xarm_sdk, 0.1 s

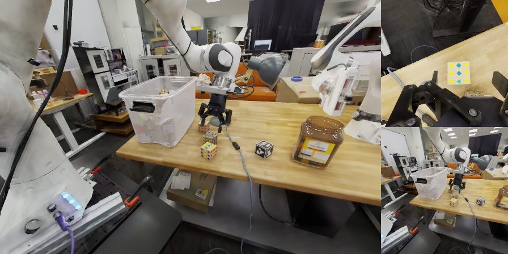R 494 -209 144, -43 6 -90, 12 99 0, 88. Camera -3 -472 476, 70 52 -49, 57 -82 -6
arm.set_servo_cartesian([494.1, -208.6, 144.4, 179.8, -25.6, 173.0])
arm.set_gripper_position(849)

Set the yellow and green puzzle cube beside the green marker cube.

finish()
